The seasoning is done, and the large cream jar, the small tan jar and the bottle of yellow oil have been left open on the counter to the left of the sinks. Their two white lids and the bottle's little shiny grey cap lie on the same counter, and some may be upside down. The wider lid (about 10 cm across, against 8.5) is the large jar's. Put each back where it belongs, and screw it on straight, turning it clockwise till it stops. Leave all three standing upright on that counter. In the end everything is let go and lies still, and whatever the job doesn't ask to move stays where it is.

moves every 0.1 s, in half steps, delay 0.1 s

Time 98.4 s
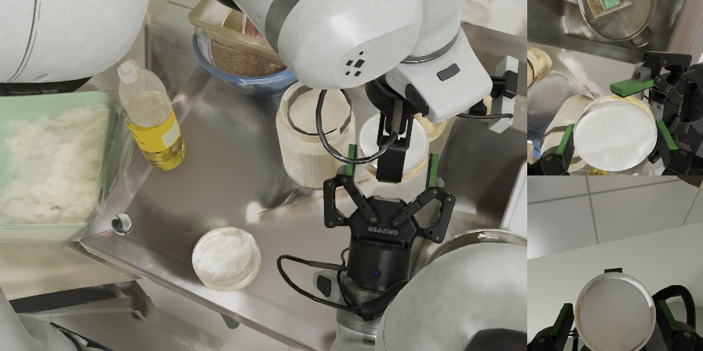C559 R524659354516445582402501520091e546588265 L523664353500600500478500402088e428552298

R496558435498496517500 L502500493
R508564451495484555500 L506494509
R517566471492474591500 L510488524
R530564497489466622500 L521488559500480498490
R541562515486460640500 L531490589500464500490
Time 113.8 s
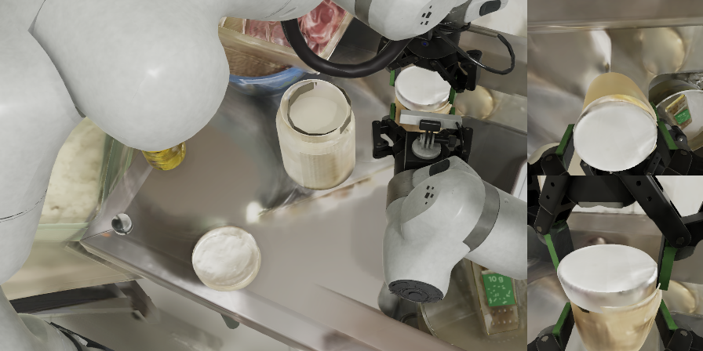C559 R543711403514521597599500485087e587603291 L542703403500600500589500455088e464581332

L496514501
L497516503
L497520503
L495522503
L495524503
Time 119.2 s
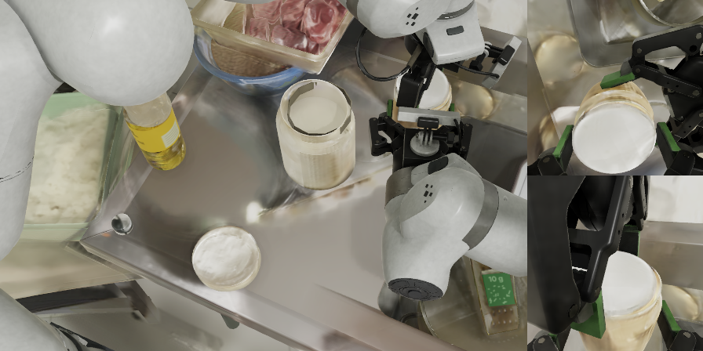C559 R542708405513519597599500486091e587603291 L542705403500600500449500414091e457583341

R511524487492502502500 L504490501
R513530468492504502500 L504472499
R511532452492504500500 L502460500
R508530424492504500500 L500424498
R506526400490504502500 L497388497
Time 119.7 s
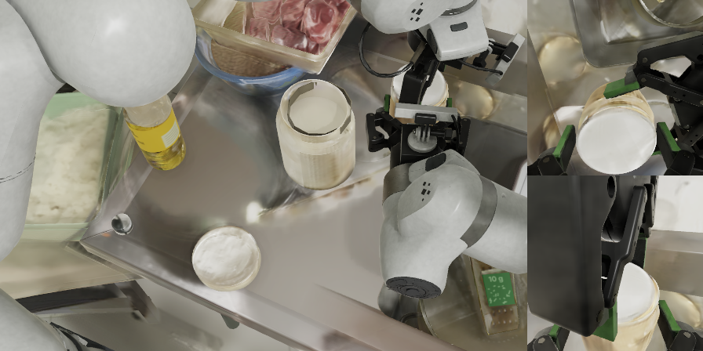C559 R540706404513517598599500487091e586601290 L543703404499600500448499414091e457582341

R505518371490504502500 L489350488500494498500
R508512352491506504500 L480324478500488498500
R513504330491508504500 L441344447497462497500
R516500317491510504500 L408374420497438497500
R515496305491510504500e505434462 L376426399498420499460
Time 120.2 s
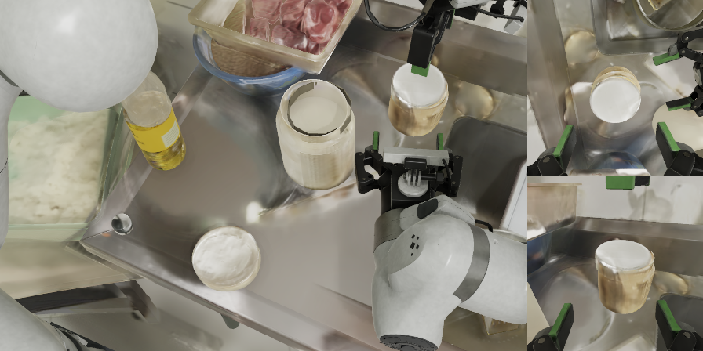C559 R534705385510517598599498490091e585594287 L542678403499600501458501409091e452573333

R516492300491510504500e507440463 L352464387498412499460
R512490301491510504500 L351488391500414498460
R513490305489512505500 L359496399501420498468
R478488337491510504500 L372506410501432498485
R442484368493508504500e479500497 L387514419501442496491
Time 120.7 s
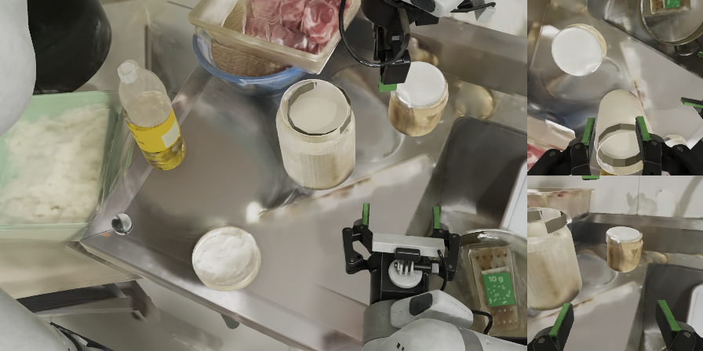C559 R528700352510518598599499490091e582586281 L522671388498600499509500400046e440559318

R416488420493508504500e472524513 L402522430503452495500
R405500460492510502500 L413528439503458495500
R419520487487512499500 L428524450503468495500
R430534501485514500500 L440518459501476496500
R453544503485514500500 L456508472501484496500
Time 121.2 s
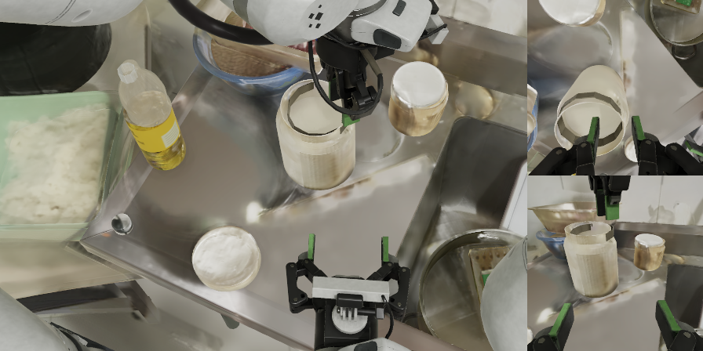C559 R508691340506515599600501494091e576585280 L509676377497600499536500407041e433554308

R471546501485516500500e491562537 L468500481500490494500
R495548497485516498500e500552533 L476496487502492493500
R509548494485516498500 L479496489503494495500
R519548493485514500500 L479496489503496495500
R521546493485512500500 L476496487501496496500
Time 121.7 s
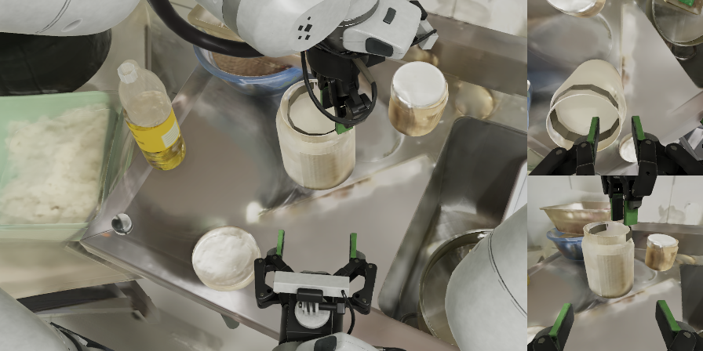C559 R500691341507515599600501492091e573590282 L507677376498600499539500408041e431554306

R521542493485512500500 L478496487
R521540493485512500500 L481496490
R519536493487510499500 L488498493
R514528497490508500500 L497502497
R510516500494504500500 L502504500
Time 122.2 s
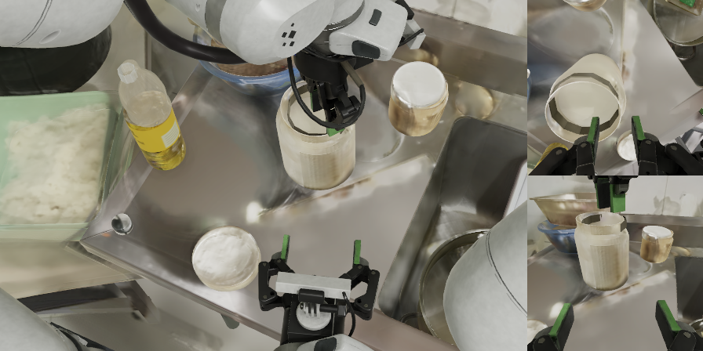C559 R501695340511519598599500489091e573592283 L504676374500600500542500409041e429553303

R506506500 L504504501
L507504502
R500494498 L507504502
R497494497 L505504503
R498494499 L505504503
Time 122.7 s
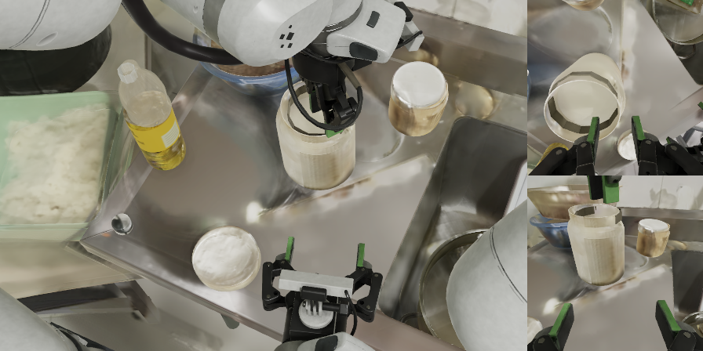C559 R503697340513522597599500487091e574594285 L504676374500600500541500409041e429553302

R500496500 L505504503
R500496500 L505504503
R500496500 L505504503
R500496500 L505504503
R500496500 L505502503
R500496500 L505500505
R500496500 L505498503
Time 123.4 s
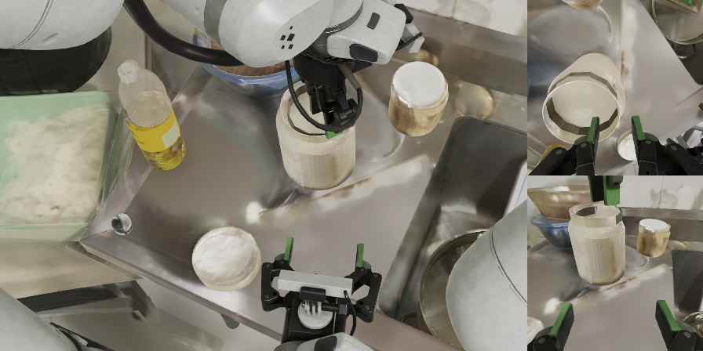C559 R502697340513522597599500487091e574594285 L504677374500600500541500409041e429553303

R500496500 L505498503
R500496500
R500496500
hold
hold
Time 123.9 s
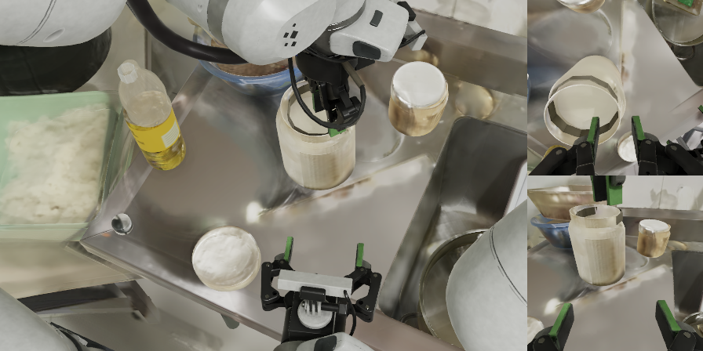C559 R502696340513522597599500487091e574594285 L505676375500600500541500409041e429553303

hold
hold
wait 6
L502512500
L506524500
L508536500
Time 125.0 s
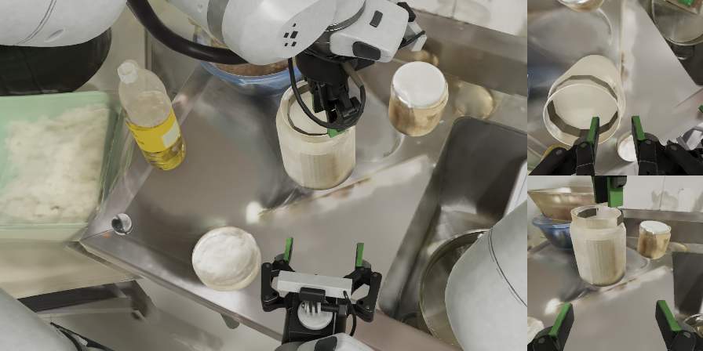C559 R502696340512521597599499488091e574593284 L505677374500600499541499409041e430553304

L509544502
L507546504
L505544505
L501530506504500501486
L499518504506500500486
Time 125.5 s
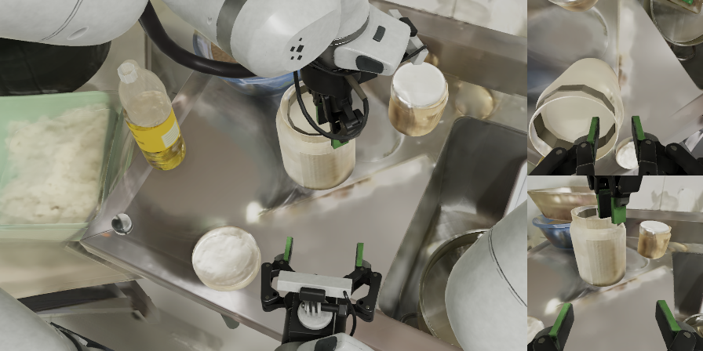C559 R502696340512521597599499488091e574593284 L506683374500600497540498409041e432554308

L499508504506500500486
L498502507508500500500
L497502505506500500500
L497502505506500500500
L495502503
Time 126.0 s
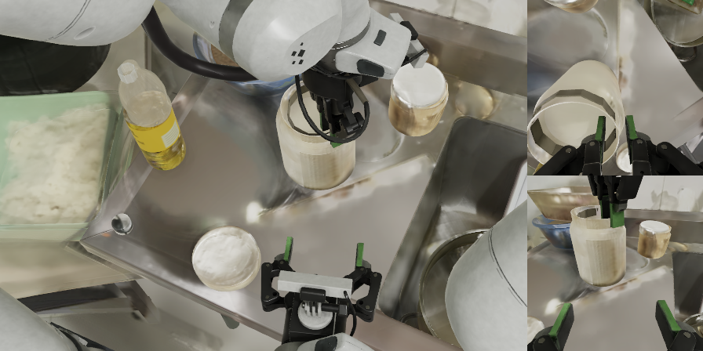C559 R502696340512521597599499488091e574593284 L506685374500600498540498408027e433555309

L496504499
L495504497
L497502497
L497500497
L500498498500500500486
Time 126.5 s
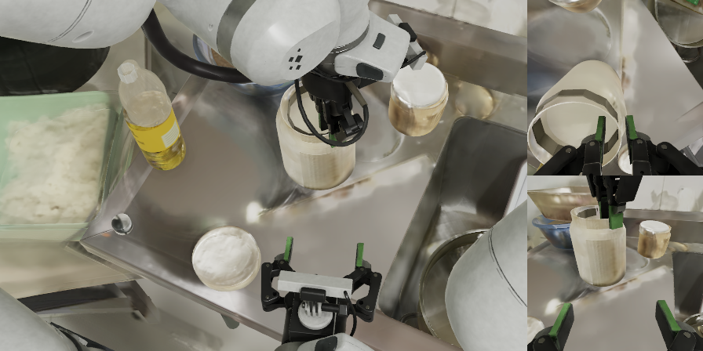C559 R502696340512521597599499488091e574593284 L506685375500600500540500409027e433555309

L500496498500500500486
L500496498500500500487
L500496498
L500496498
L500496498
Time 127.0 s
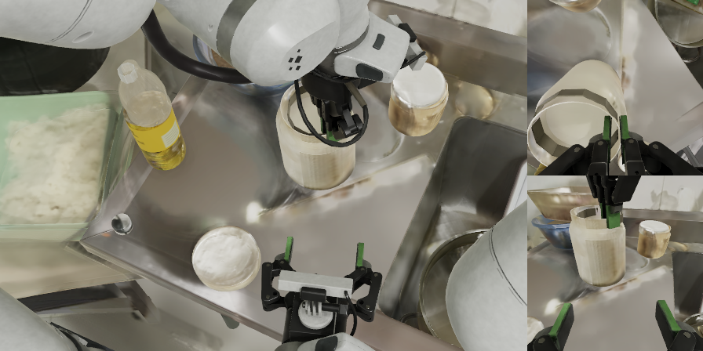C559 R502696340512521597599499488091e574593284 L506685375500600500540500409013e433555309

L500496498
L500496498
L500496498
L498496500
hold
L498498499500500500486
L498500499500500500486
L498500499500500500487
hold
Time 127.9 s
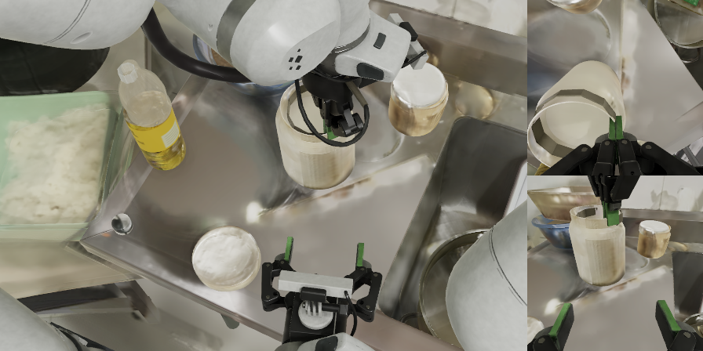C559 R502696340512521597599499488091e574593284 L506685375500600500540500408002e433554308

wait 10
L501496498
L502490493
L508490482
L514490472
L520490464
L525490459
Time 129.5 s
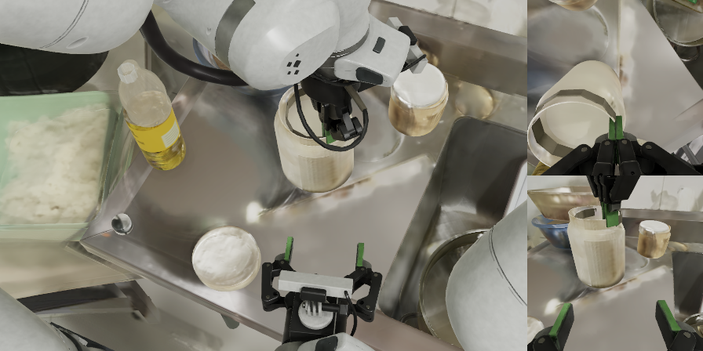C559 R502696340512521597599499488091e574593284 L506685373500600500540500408002e432554307

L527490458
L527490460
L525490467
L524490471
L523490476
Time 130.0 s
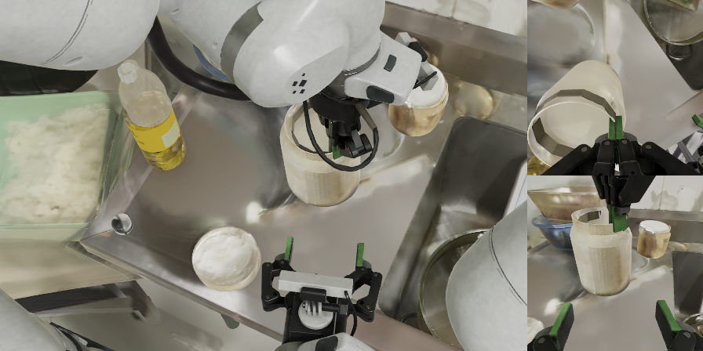C559 R502696340512521597599499488091e574593284 L508685367499600500540501408002e432554305

L523490476
L523490478
L522496480
L522500482
L521500486
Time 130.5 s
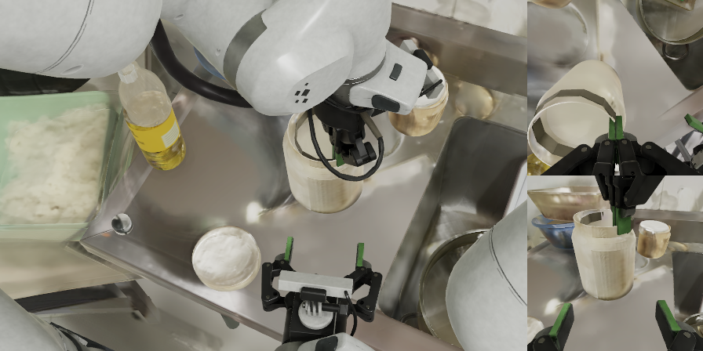C559 R502696340512521597599499488091e574593284 L509685364499600500540501408002e432553304

L520500489
L520500489
L520500489
L520500489
L518500491
L513500495
L508500500
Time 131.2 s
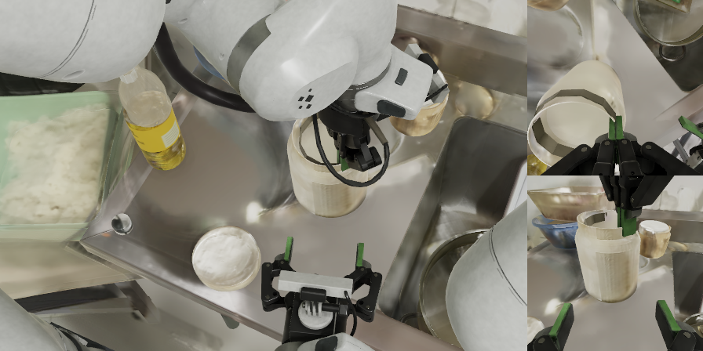C559 R502696340512521597599499488091e574593284 L511685362499600500540501408002e432553303

L503500505
L501500506
L501500506
L500500508500500500514
L500500510500500500511
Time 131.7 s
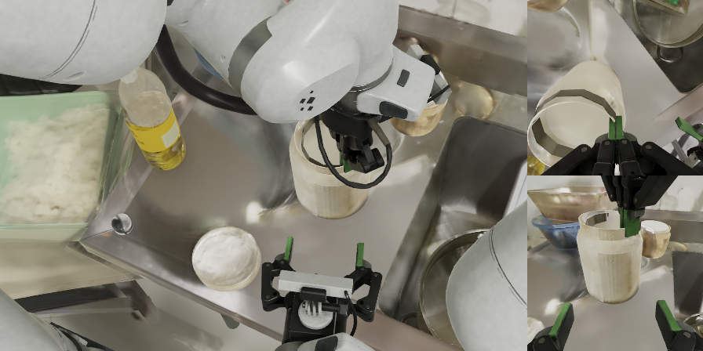C559 R502696340512521597599499488091e574593284 L511685361500600500540500409002e432553303

L500500510500500500529
L498500509499500502518
L498500507499500502526
L497500505499500502514
L497482505499500502509
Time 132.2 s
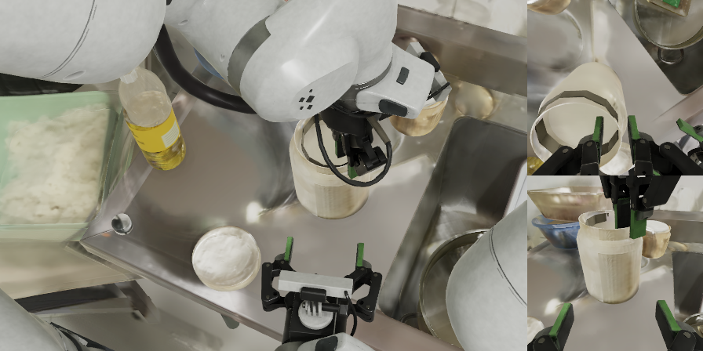C559 R502696340512521597599499488091e574593284 L511685362501600501541500409036e432553303

L497466503
L492434500499496502540
L483406498500492502540
L438420493500460502540
L398446486502430501536
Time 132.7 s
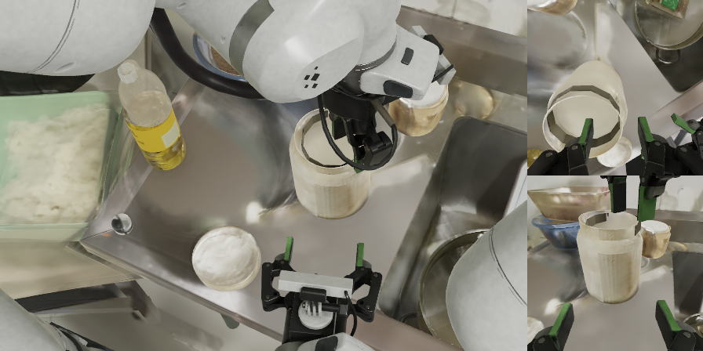C559 R502696340512521597599499488091e574593284 L511677363500600499545499411062e430553300

L355480481502400501522
L324504474502382501509
L317538468502386501500
L320560465504394499500
L349590464506420499500
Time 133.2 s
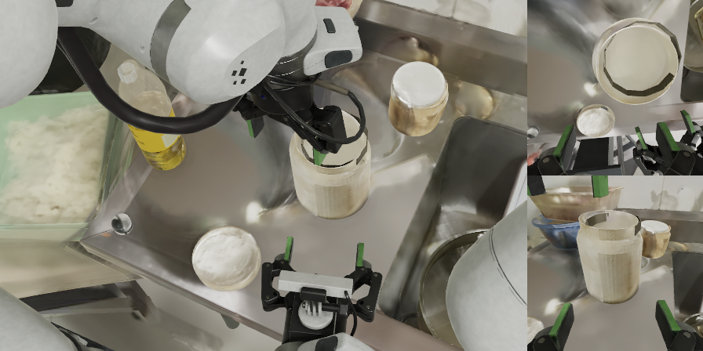C559 R502696340512521597599499488091e574593284 L488676361499600498590500455091e420551287

L371610464506442499500
L405612468504462499500
L427606473502474500500
L454596481500482500500
L472592488500488500500
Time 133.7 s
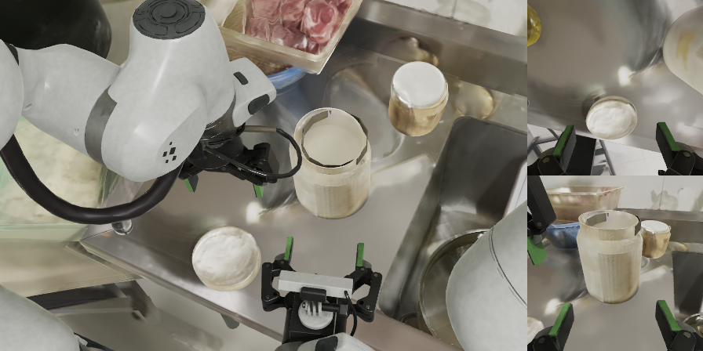C559 R502696340512521597599499488091e574593284 L467694356500600501599500487091e418551284

L486590493498494500500
L492592494
L496582493
L498572492
L500548494
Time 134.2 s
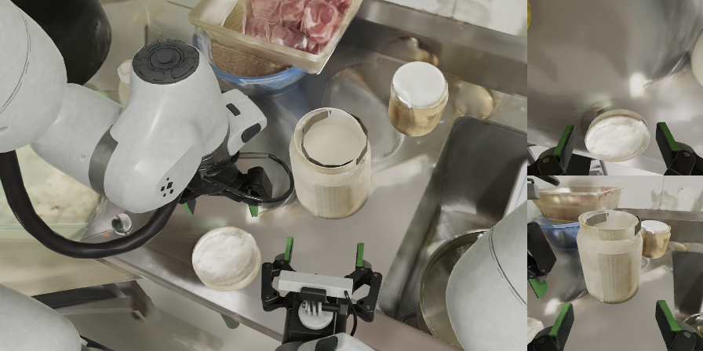C559 R502696340512521597599499488091e574593284 L465708356500600501600500492091e425552298

L501528498
L504512501
L502504501
hold
L502504500
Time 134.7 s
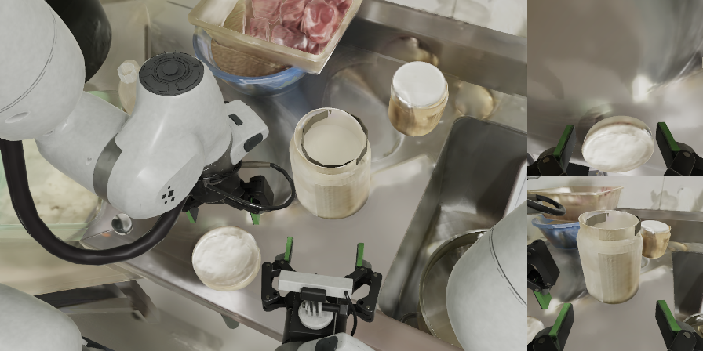C559 R502696340512521597599499488091e574593284 L465712355500600500600500492091e427553305

L501504498
L500504498
L500504498
L500504500
hold
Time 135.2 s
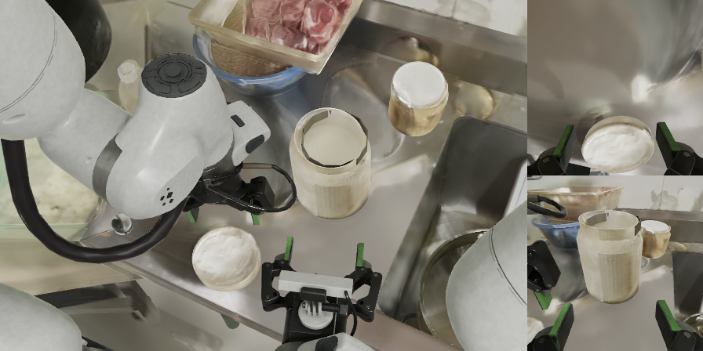C559 R502696340512521597599499488091e574593284 L465712355499600500600501491091e427553305

hold
hold
hold
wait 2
L500510502
L500520502
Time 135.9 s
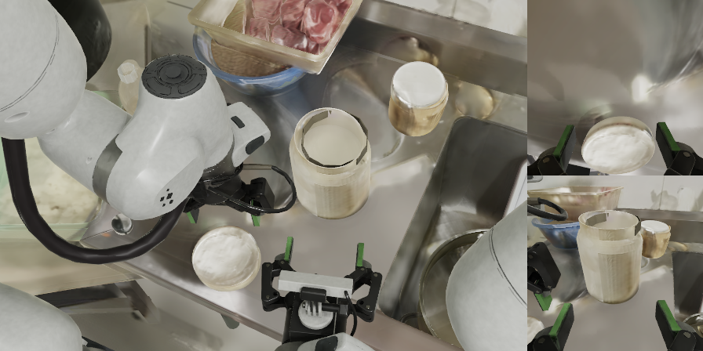C559 R502696340512521597599499488091e574593284 L465713355499600500600501491091e428553307

L500532500
L500542500
L499544502
L499542504
L500528498
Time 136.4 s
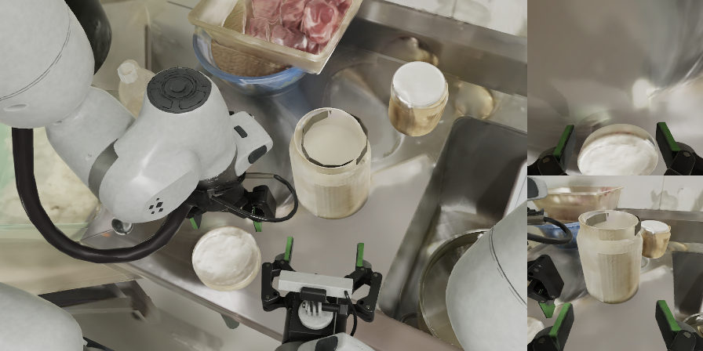C559 R502696340512521597599499488091e574593284 L465718355499600501600501490091e429555313

L501516489
L501506481
L501498479
L498496482
L495496479
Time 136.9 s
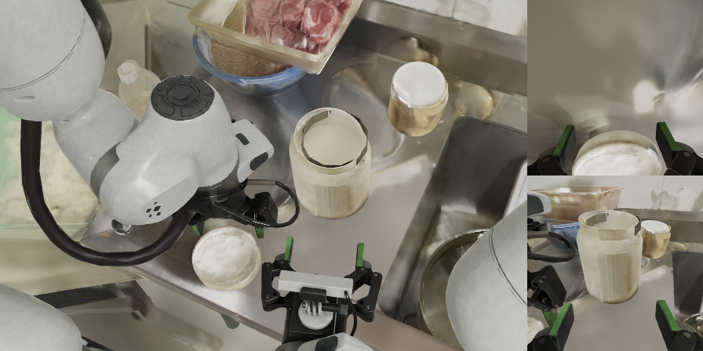C559 R502696340512521597599499488091e574593284 L466721354500600499600500491091e431557318

L492496475
L490496476
L489494480
L490494484
L491492488
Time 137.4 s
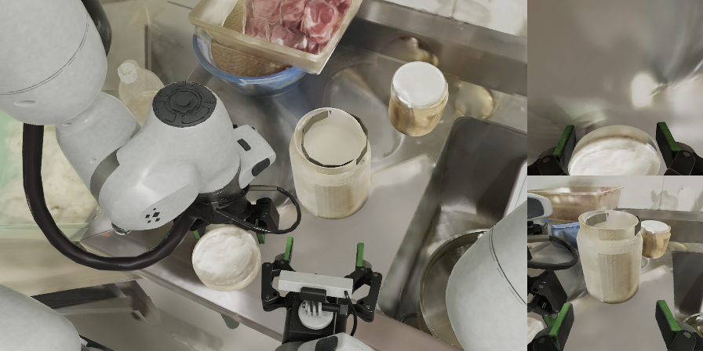C559 R502696340512521597599499488091e574593284 L466722352500600499600500491091e431557318

L491492488
L491492488
L491492490
L492490494
L496488499
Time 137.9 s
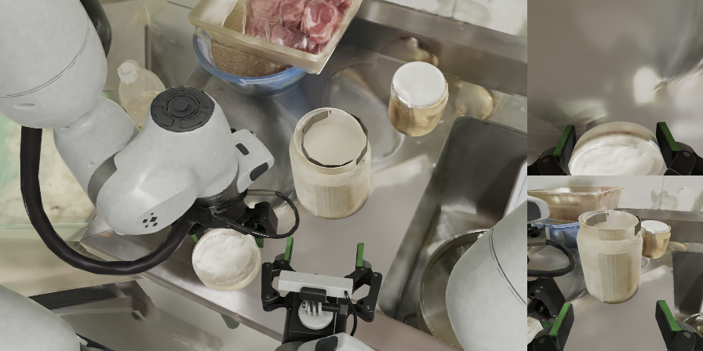C559 R502696340512521597599499488091e574593284 L465722350500600499600500491091e432557318

L497488503
L497492503
L498496500
hold
hold
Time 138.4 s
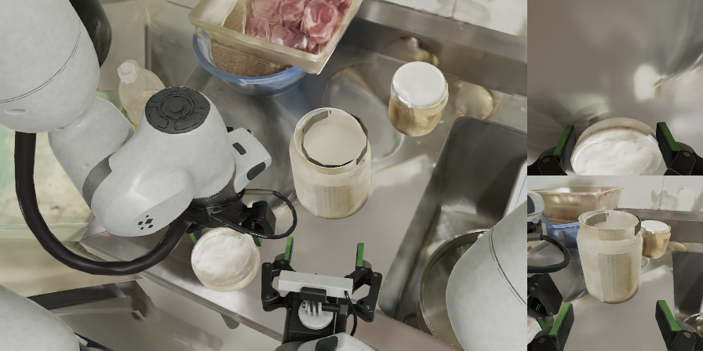C559 R502696340512521597599499488091e574593284 L465720350500600501600500491091e431556315

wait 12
L502502500
L501502498
L500502494
L500502492
Re511514510 L500502490
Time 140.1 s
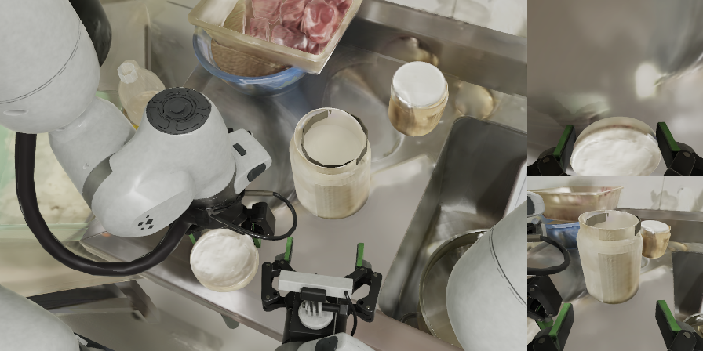C559 R502696340512521597599499488091e574593284 L465720350499600500600501491091e431556315

Re514516513 L499502488
L497500486500500498495
R498508500 L495500487500500498495
R496510501 L494500485500500498489
R494508500 L494500483500502498491
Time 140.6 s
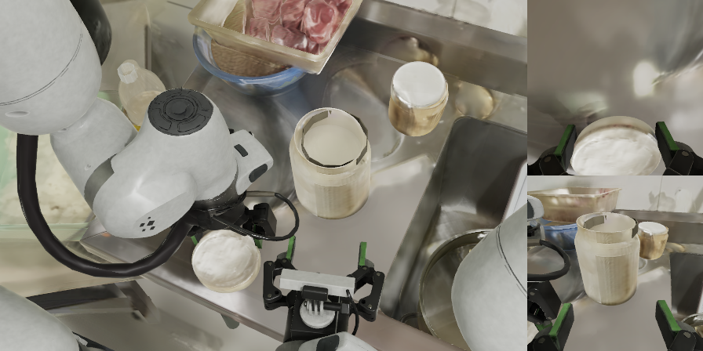C559 R503695340513521597599499487091e575594285 L465720349499600500600501492089e431556315

R492506502 L494500483500502498481
R494502501e512522514 L493498481500502498481
R497500503e514520513 L496482484500502498481
L499466488
L504430499500506500490
